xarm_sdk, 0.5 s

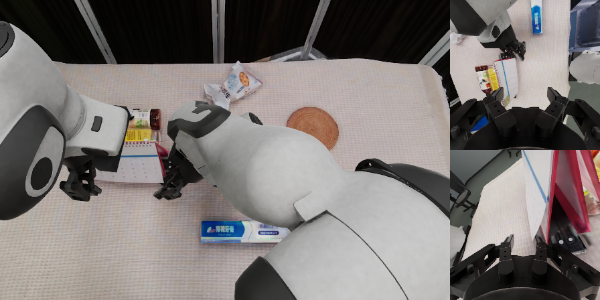R 365 188 39, -30 70 -65, 88 -5 -47, 40. L 329 245 309, -1 2 -100, -100 2 1, 85. Camera 168 9 853, 36 3 -93, 9 -100 1
right.set_servo_cartesian([365.0, 187.5, 38.7, -144.4, -37.0, 63.7])
right.set_gripper_position(403)
left.set_servo_cartesian([329.0, 245.2, 308.8, 179.6, 1.1, -91.1])
left.set_gripper_position(849)

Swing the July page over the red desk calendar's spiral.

right.set_servo_cartesian([369.2, 185.8, 34.1, -146.8, -36.2, 64.5])
right.set_gripper_position(401)
